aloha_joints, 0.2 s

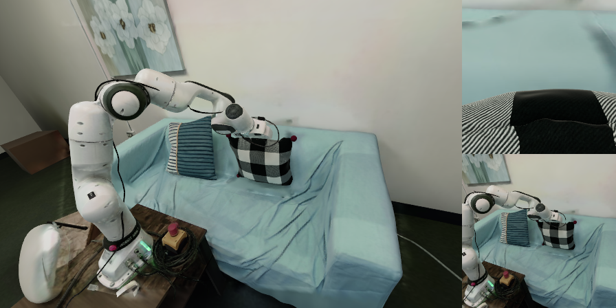R joints -22 23 -6 -110 63 158 -37, 657 -334 362, 66 1 -75, 2 -100 0, 83. Camera -188 -682 884, 71 45 -53, 45 -88 -15
[-0.380, 0.394, -0.100, -1.914, 1.099, 2.762, -0.648, 0.99]

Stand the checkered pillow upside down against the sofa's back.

[-0.327, 0.538, -0.131, -1.750, 0.996, 2.755, -0.490, 1.00]
